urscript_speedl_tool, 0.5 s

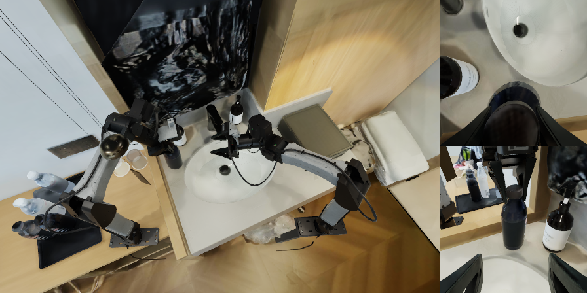R -21 713 381, -97 22 0, 0 1 100, 60. L -194 732 383, 44 89 14, 29 1 -96, 38. Camera 889, 0 89 46, 100 0 0

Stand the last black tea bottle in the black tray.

speedl(in_tool([0.000, 0.000, 0.000, 0.00, 0.00, 0.00]), a=5) # right
rq_move(99) # right
speedl(in_tool([0.019, -0.004, -0.042, 0.07, 0.02, 0.01]), a=5) # left
rq_move(255) # left
